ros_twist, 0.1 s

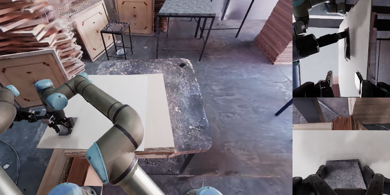R 340 455 100, -31 -1 -95, 2 100 -2, 73. L 430 630 128, 6 -99 -10, 0 10 -100, 46. Camera -60 -54 895, 64 3 -77, 3 -100 -2

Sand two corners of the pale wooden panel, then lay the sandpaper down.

right_twist: {linear: {x: 0.003, y: -0.003, z: 0.017}, angular: {x: 0.00, y: 0.00, z: 0.00}}
right_gripper: {position: 0.061}
left_twist: {linear: {x: 0.000, y: 0.000, z: 0.000}, angular: {x: 0.00, y: 0.00, z: 0.00}}
left_gripper: {position: 0.046}
